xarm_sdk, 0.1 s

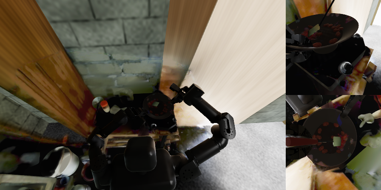R 492 -317 337, 28 31 -91, 79 -61 4, 17. L 488 -82 194, 35 -62 -70, -34 62 -71, 6. Camera -65 -17 1179, 62 -4 -78, -10 -99 -3
right.set_servo_cartesian([492.5, -317.1, 337.3, 177.6, -24.7, 53.1])
right.set_gripper_position(153)
left.set_servo_cartesian([487.9, -81.7, 194.4, -134.8, 0.2, -150.9])
left.set_gripper_position(53)

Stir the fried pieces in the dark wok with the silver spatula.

right.set_servo_cartesian([498.0, -331.5, 335.6, 177.8, -24.6, 52.7])
right.set_gripper_position(0)
left.set_servo_cartesian([488.0, -81.7, 194.4, -134.8, 0.3, -150.9])
left.set_gripper_position(0)
